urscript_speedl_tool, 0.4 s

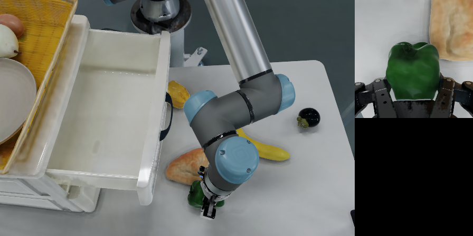R 62 834 206, -11 99 1, 26 2 97, 65. Camera 868, -2 88 47, 100 2 0

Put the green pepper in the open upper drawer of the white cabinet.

speedl(in_tool([0.000, -0.001, -0.099, 0.00, 0.00, 0.00]), a=5)
rq_move(184)
